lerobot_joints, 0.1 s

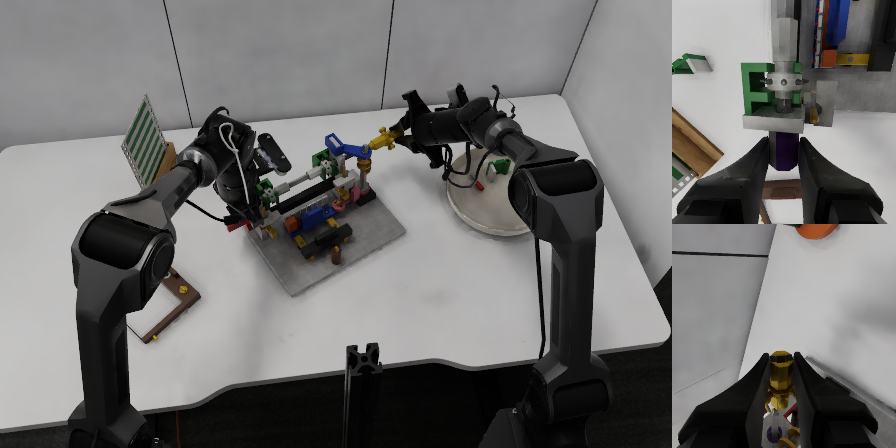R joints 8 124 -90 57 28 18, 545 -167 108, 57 46 -68, -59 -34 -73, 20. L joints -27 115 -91 7 63 34, 393 134 115, 15 4 -99, -88 -46 -15, 24. Camera -291 43 1039, 57 -6 -82, -10 -99 0
{"right_j1.pos": 8.2, "right_j2.pos": 124.2, "right_j3.pos": -89.8, "right_j4.pos": 57.2, "right_j5.pos": 28.2, "right_j6.pos": 17.9, "right_grip.pos": 20, "left_j1.pos": -27.1, "left_j2.pos": 114.8, "left_j3.pos": -91.0, "left_j4.pos": 6.9, "left_j5.pos": 62.9, "left_j6.pos": 33.6, "left_grip.pos": 24}

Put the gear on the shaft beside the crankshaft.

{"right_j1.pos": 8.5, "right_j2.pos": 123.6, "right_j3.pos": -89.8, "right_j4.pos": 57.3, "right_j5.pos": 29.0, "right_j6.pos": 17.9, "right_grip.pos": 0, "left_j1.pos": -27.1, "left_j2.pos": 114.8, "left_j3.pos": -91.0, "left_j4.pos": 6.9, "left_j5.pos": 62.9, "left_j6.pos": 33.5, "left_grip.pos": 0}
